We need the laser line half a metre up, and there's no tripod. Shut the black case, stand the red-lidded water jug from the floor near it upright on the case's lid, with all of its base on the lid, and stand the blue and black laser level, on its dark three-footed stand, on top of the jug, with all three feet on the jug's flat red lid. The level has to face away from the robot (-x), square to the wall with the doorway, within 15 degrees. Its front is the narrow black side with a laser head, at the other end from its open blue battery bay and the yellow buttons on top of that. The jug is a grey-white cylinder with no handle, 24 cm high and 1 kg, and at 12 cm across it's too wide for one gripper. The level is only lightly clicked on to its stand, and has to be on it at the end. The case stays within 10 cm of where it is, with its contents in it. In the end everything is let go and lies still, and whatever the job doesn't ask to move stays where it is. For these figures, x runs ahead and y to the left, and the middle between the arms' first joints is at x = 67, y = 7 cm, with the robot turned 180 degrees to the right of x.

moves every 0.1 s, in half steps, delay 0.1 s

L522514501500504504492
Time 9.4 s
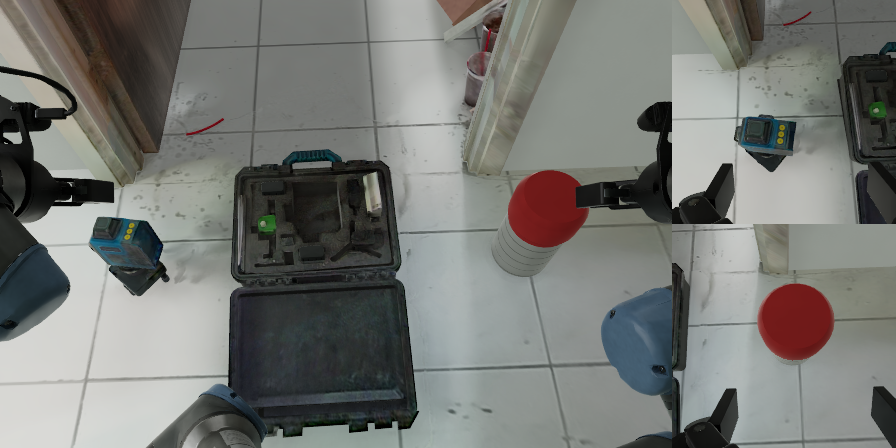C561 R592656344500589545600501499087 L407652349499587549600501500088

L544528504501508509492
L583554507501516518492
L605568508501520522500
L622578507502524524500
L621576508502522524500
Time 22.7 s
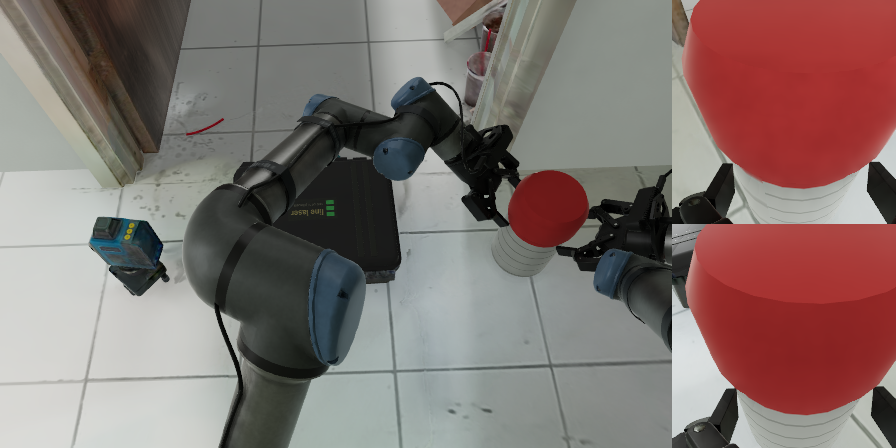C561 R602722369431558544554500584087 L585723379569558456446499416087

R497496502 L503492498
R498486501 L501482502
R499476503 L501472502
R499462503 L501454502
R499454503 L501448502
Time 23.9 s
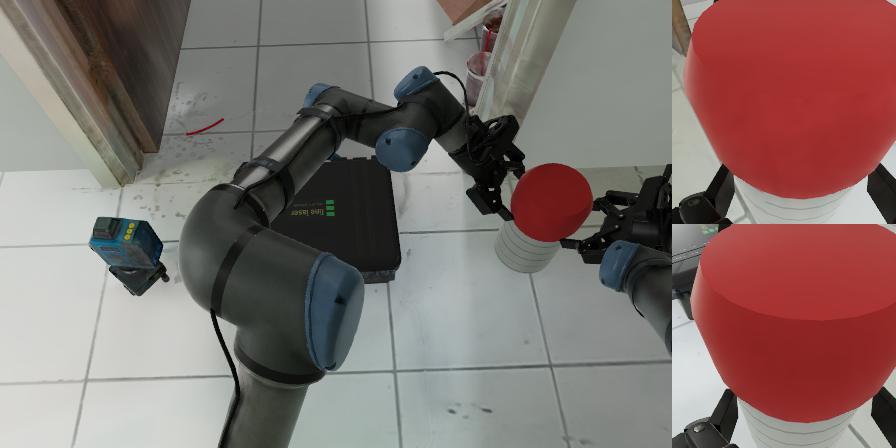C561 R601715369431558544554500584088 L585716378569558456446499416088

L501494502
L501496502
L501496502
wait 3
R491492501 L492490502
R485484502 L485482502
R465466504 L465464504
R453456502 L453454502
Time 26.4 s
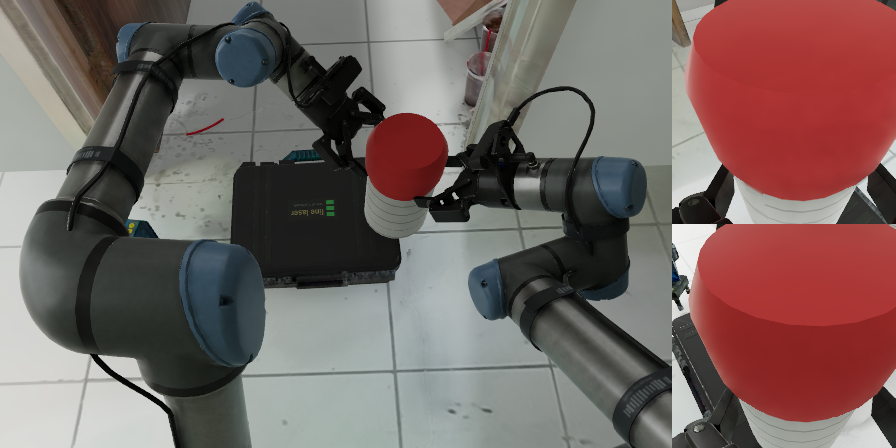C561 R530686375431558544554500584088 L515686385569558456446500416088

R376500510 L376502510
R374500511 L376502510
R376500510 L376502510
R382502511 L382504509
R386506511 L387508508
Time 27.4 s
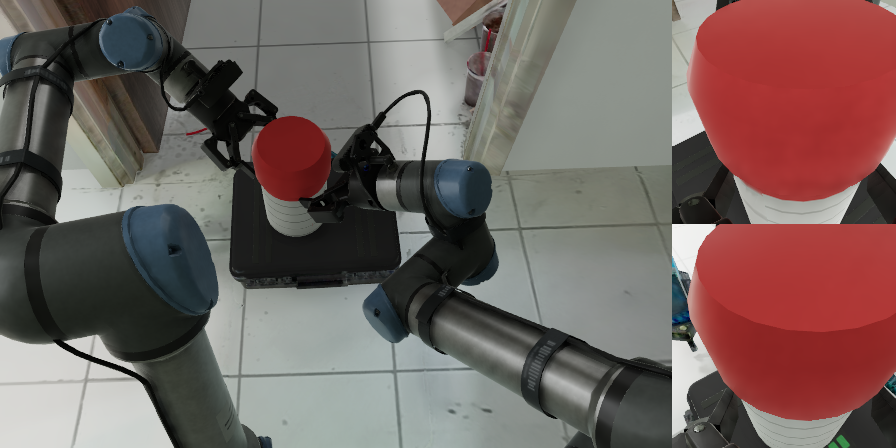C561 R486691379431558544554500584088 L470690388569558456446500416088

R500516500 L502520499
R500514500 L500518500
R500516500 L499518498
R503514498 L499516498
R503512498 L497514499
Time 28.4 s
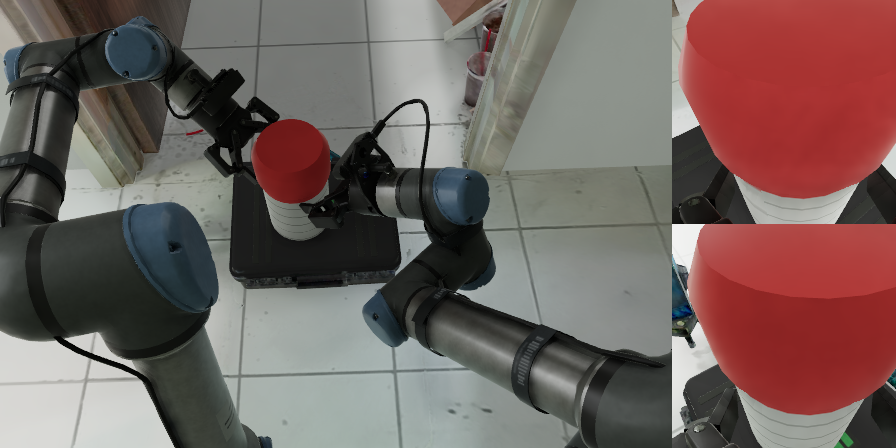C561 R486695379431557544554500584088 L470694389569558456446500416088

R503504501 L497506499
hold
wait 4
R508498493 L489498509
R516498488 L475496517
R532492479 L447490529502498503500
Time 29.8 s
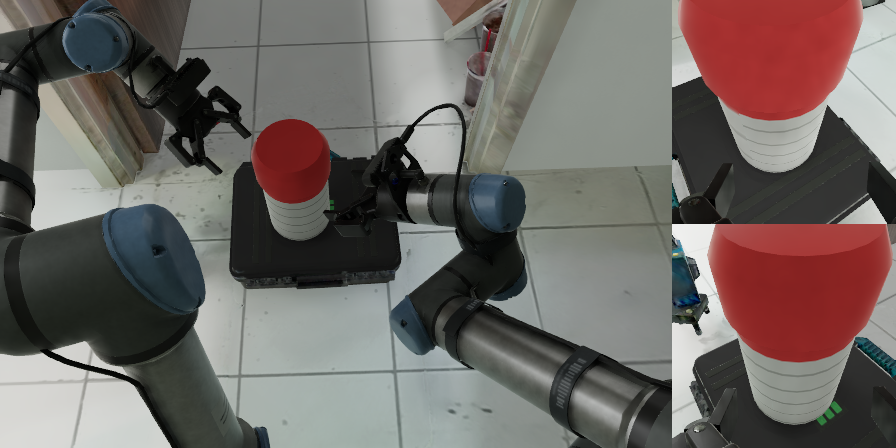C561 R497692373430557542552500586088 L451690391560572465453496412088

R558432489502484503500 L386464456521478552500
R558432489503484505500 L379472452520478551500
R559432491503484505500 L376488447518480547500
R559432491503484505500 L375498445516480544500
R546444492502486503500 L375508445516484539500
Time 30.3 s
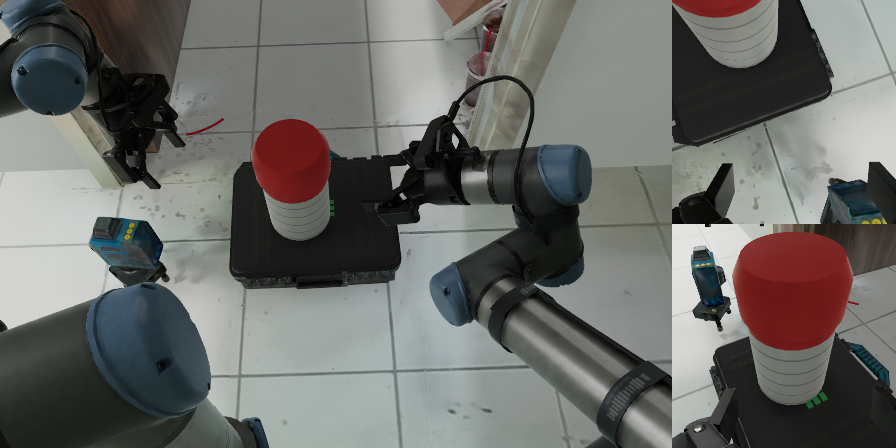C561 R511678370423555534541501591088 L424684380530594486471495404088

R535456493502488503500 L376512447515484538500
R519476496501494502500 L378520446514484536500
R509486499 L381524447513484534500
R500494500 L420540463509490523500
R498496501 L459552482505496513500
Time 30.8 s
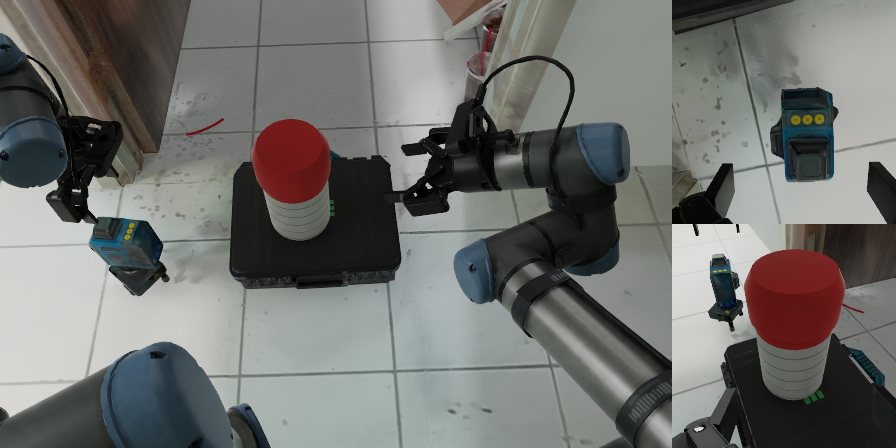C561 R517672369421553529535501594088 L396689368503600498484499401088

R497496499 L493538495
R497496499 L496514498
hold
hold
hold
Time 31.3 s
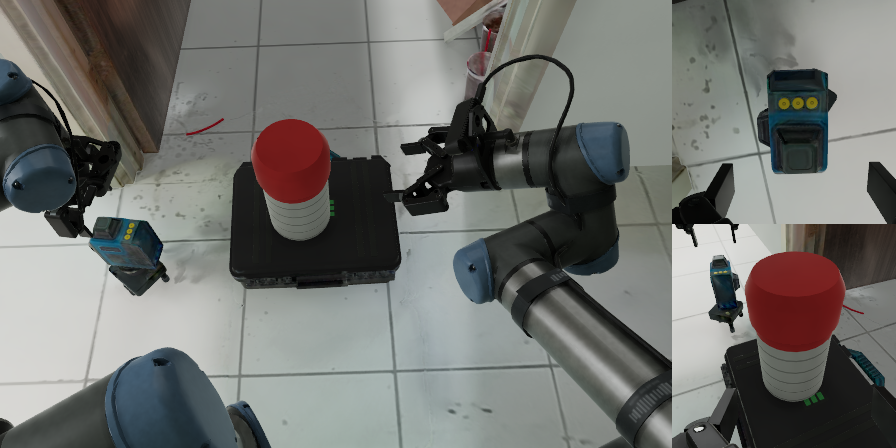C561 R517671369421553530535500594088 L393695367500600500485500401088

hold
L500516500
L499536498
L501564497
L500576496
L501580497
L500576500
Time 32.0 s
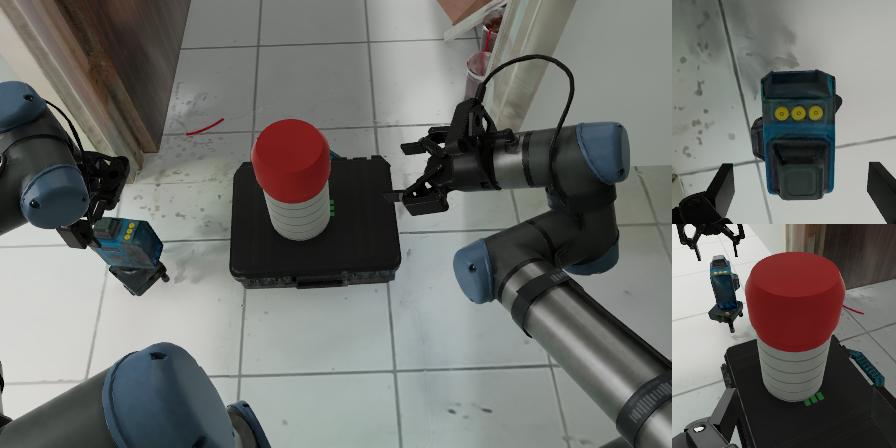C561 R517671369421553530535500594088 L393706366499600500485500401088

L500560500
L500548500
L500524500
L500512500
hold
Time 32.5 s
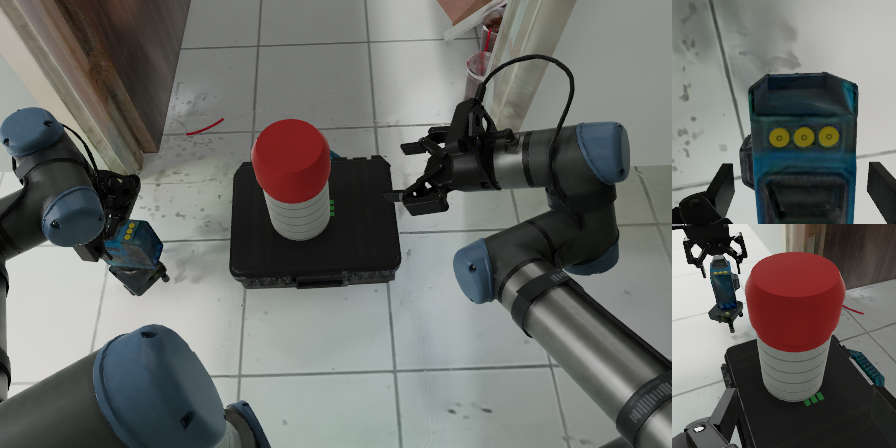C561 R517671369421553530535500594088 L393716366499600500485500401088

hold
L500502500499498498460
L500504500499498498460
L500504500500500500460
L501502502500500500460
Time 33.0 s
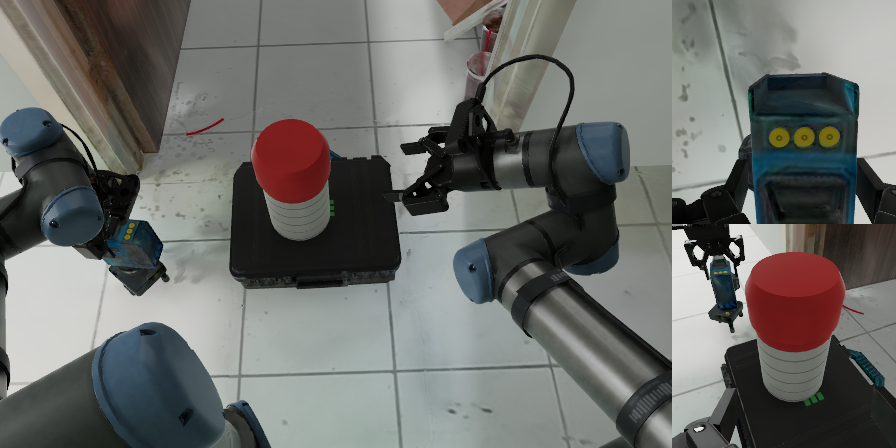C561 R517671369421553530535500594088 L393717366500600500486500401064

L502500499500500500460
L502500499500500500460
L502496499500500500460
L500490500500500500460
L500480500
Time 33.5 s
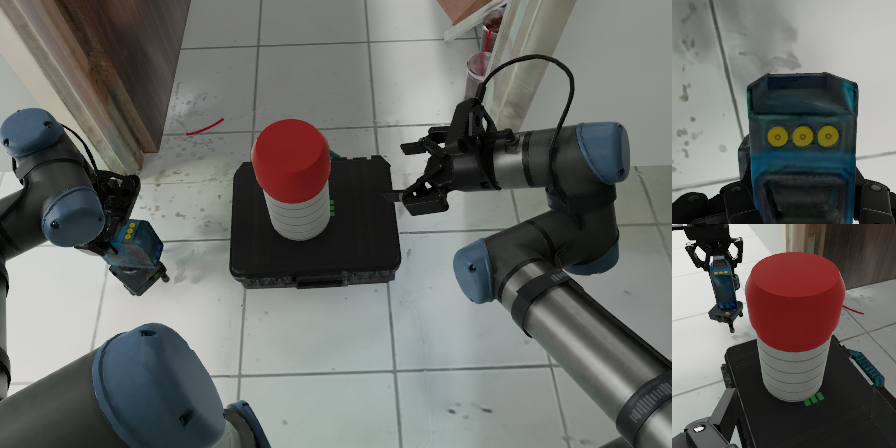C561 R517671369421553530535500594088 L393717366500600500485500401055

L499468503
L499460503
L499456503
L499470503
L499484503
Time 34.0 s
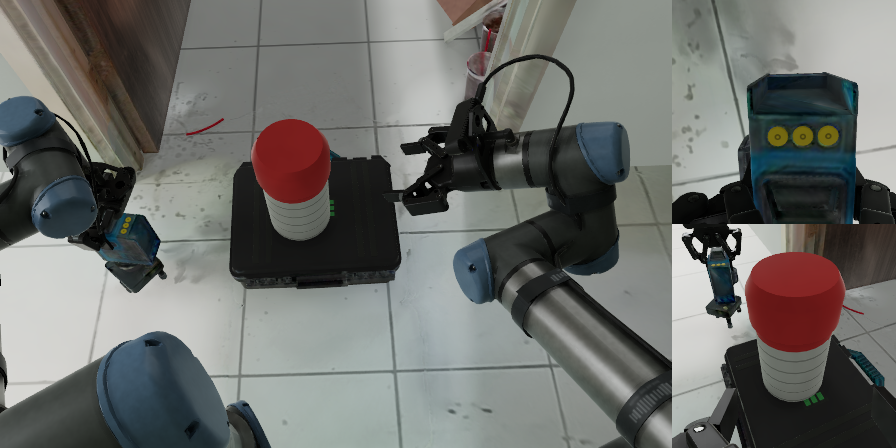C561 R517671369421553530535500594088 L393710366500600499485499401055

L498496501
L498496501
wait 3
L501474502500506500490
L504450502500510500490
L511406503500520500490
L520382502500526500490
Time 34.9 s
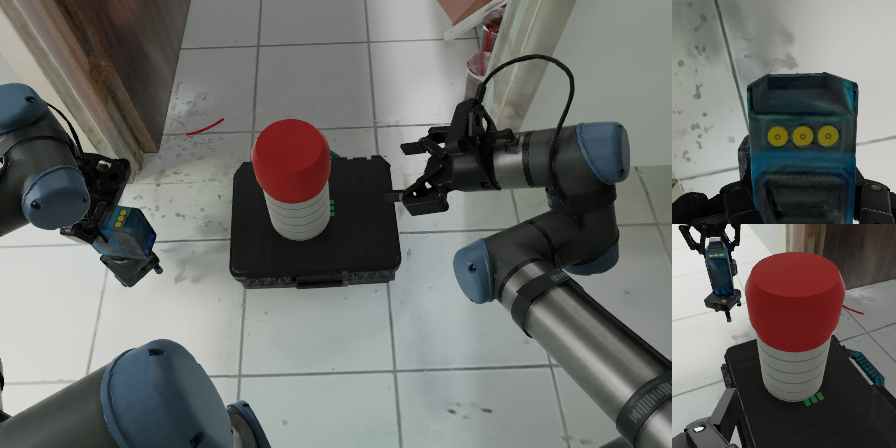C561 R517671369421553530535500594088 L393703366500600500481500402055

L526364505500536500490
L531368505500538500490
L535370508500542500490
L538368506500542500490
L544370509500544500490
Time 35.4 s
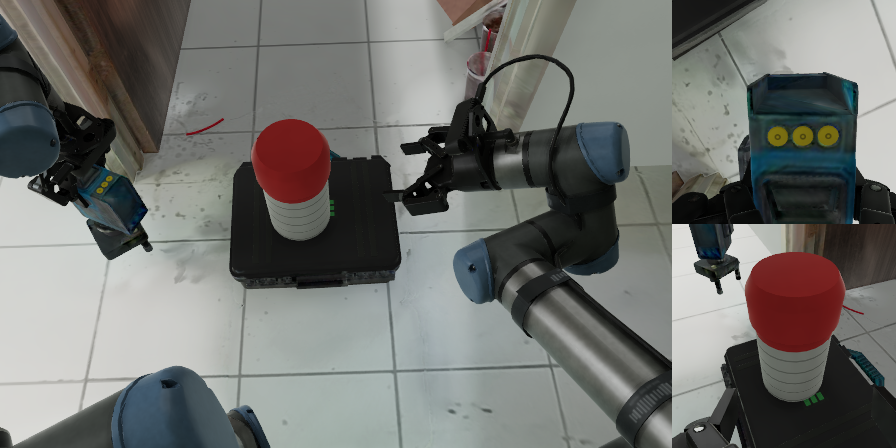C561 R517671369421553530535500594088 L400673368500600500455500411055

L550376510500544500490
L561382513500546500490
L569386515499546498490
L582396517497544499490
L588402520497544499490
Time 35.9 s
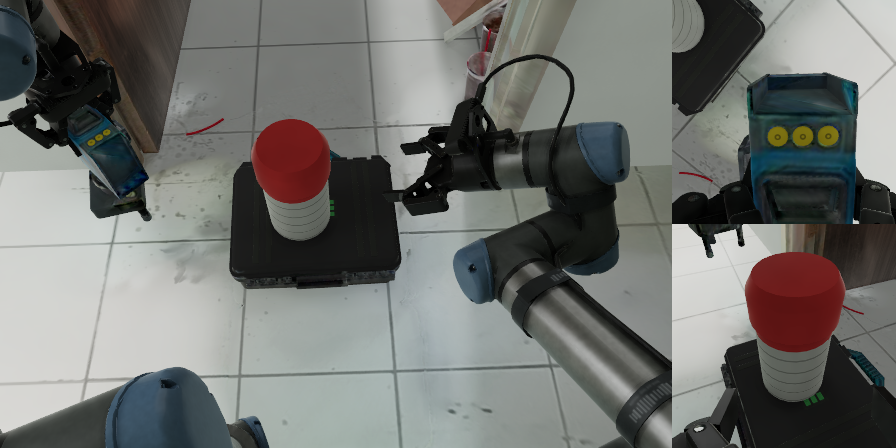C561 R517671369421553530535500594088 L413645370500600501427500432055

L600412520498542501490
L604418523500542500490
L614436524500540500490
L620448527500542500490
L630474528497540499490
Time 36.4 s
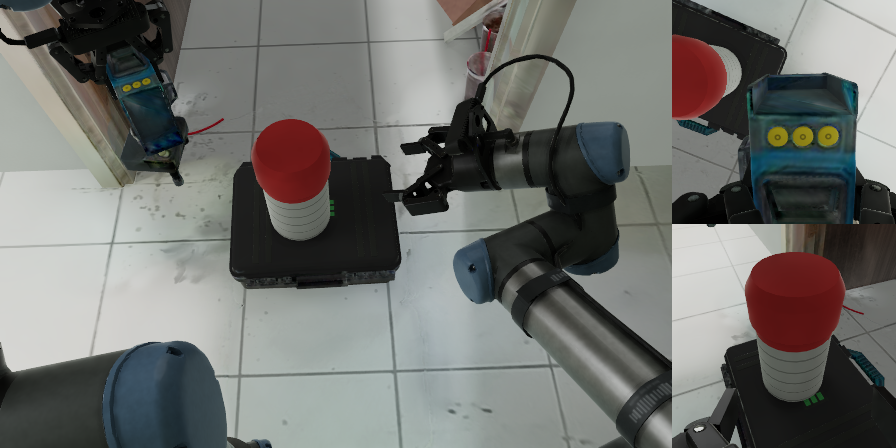C561 R517671369421553530535500594088 L436626375500600501409500459055

L633490529497538499490
L634510528497536499490
L634516528500534500490
L619518525500530500490
L601516522500524500490
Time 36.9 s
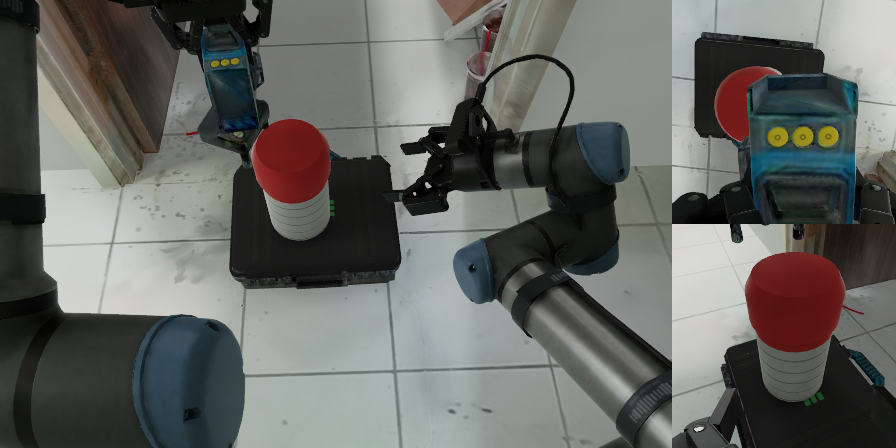C561 R517671369421553530535500594088 L466624381500600500401500487055

L567512516498516501490
L548510511498512501490
L520506507500506500490
L508506502
hold
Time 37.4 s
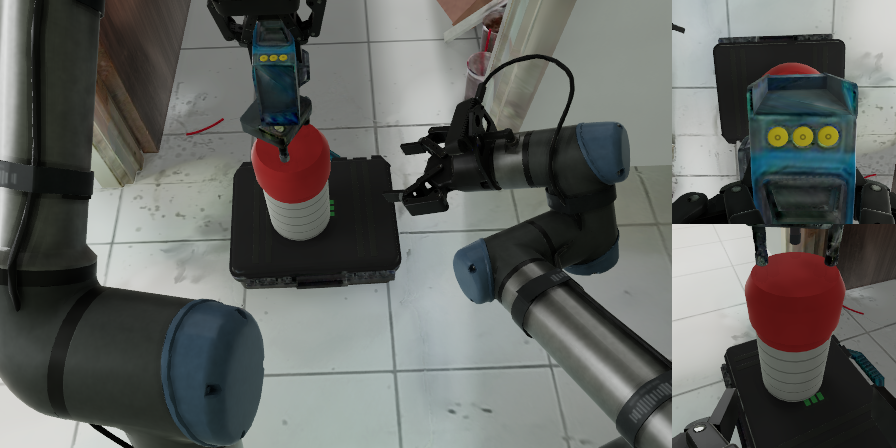C561 R517671369421553530535500594088 L479626384500600501400500498055

hold
hold
L502510496
L504518495
L504520495
L503514498
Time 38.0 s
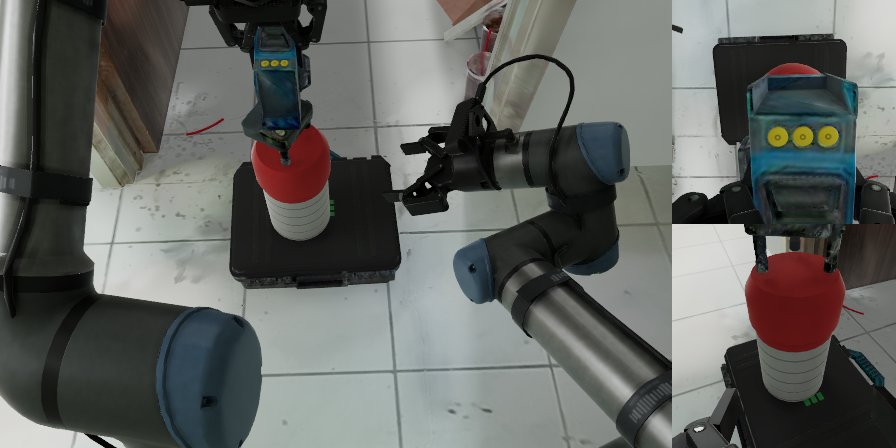C561 R517671369421553530535500594088 L479628384500600500400500498055

L502510499
L502508499
L501506497
L502504499
L502504499
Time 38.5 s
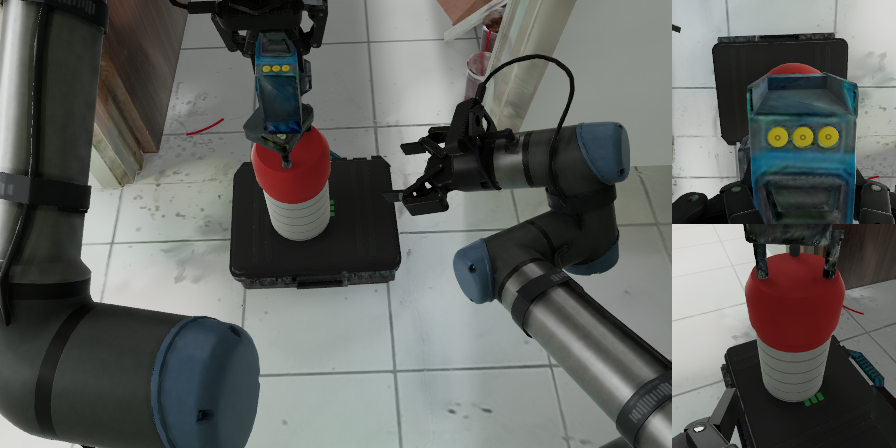C561 R517671369421553530535500594088 L479630384500600501400500498055

hold
L502506499
L500504500
hold
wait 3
L500502500498500501533
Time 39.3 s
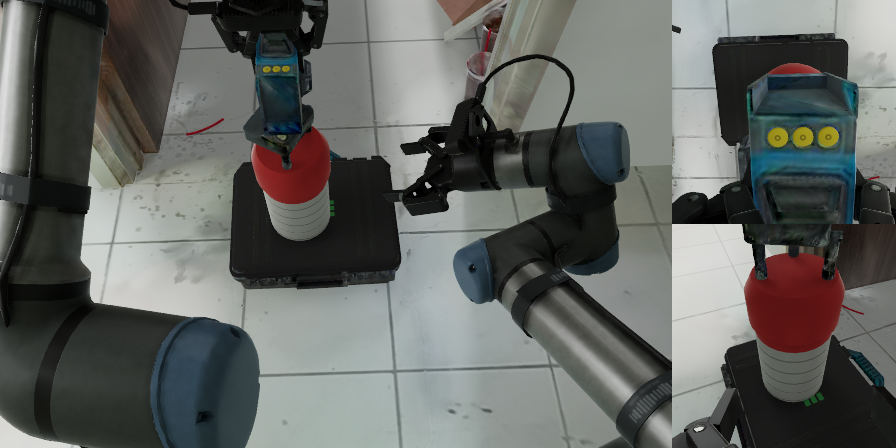C561 R517671369421553530535500594088 L479630384500600501400500498055

L500502500498500501533
L500500500498500501533
L501498502500500500527
L500474496500500500514
L500454488
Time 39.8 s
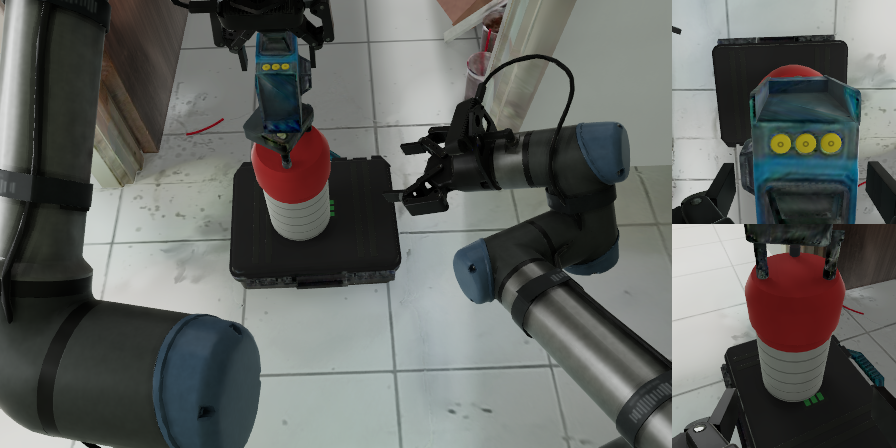C561 R517671369421553530535500594088 L479630384500600500400500498087

L500428461
L502418436
L503426406
L504442391
L501466402
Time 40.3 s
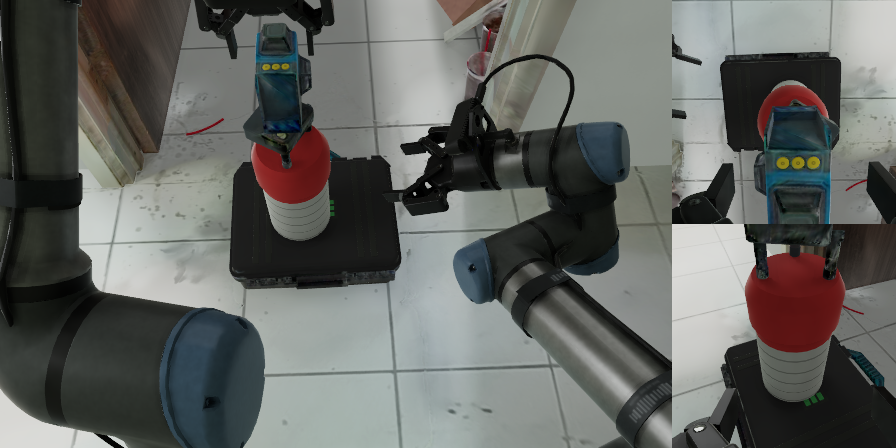C561 R517671369421553530535500594088 L479615371500600500400500498087

L500472421
L500486461
L501494481
hold
hold
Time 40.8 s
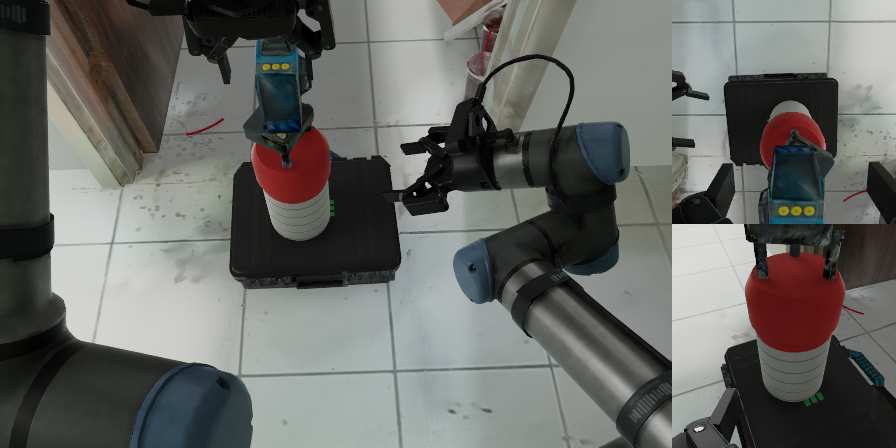C561 R517671369421553530535500594088 L479611359500600500400500498087

hold
hold
hold
hold
hold
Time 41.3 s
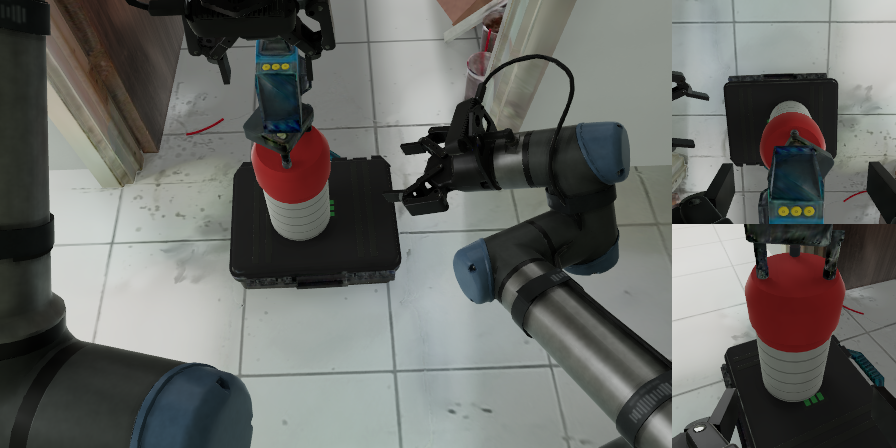C561 R517671369421553530535500594088 L479611359500600500400500498087

hold
hold
hold
hold
hold
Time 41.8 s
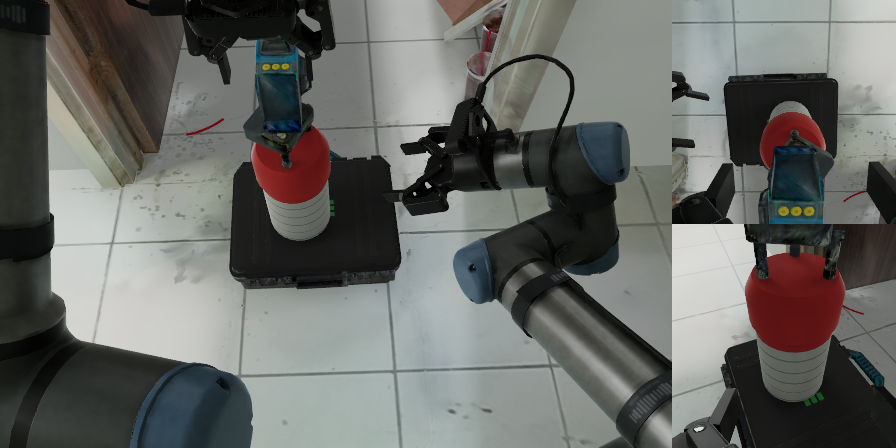C561 R517671369421553530535500594088 L479610359500600500400500498087

done
